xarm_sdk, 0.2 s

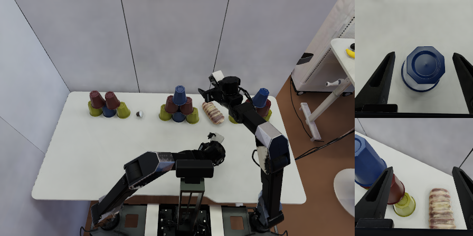R 493 -87 245, 81 44 -40, 48 -88 1, 71. L 273 -135 79, 64 -47 -61, -58 -81 1, 72. Camera -149 50 962, 55 -1 -83, 1 -100 2
right.set_servo_cartesian([492.7, -86.6, 244.9, 179.2, -66.5, 29.2])
right.set_gripper_position(622)
left.set_servo_cartesian([272.5, -134.6, 78.7, 179.2, -52.4, -35.0])
left.set_gripper_position(626)

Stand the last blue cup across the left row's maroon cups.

right.set_gripper_position(629)
left.set_servo_cartesian([271.4, -133.8, 67.0, 179.7, -52.0, -35.1])
left.set_gripper_position(633)
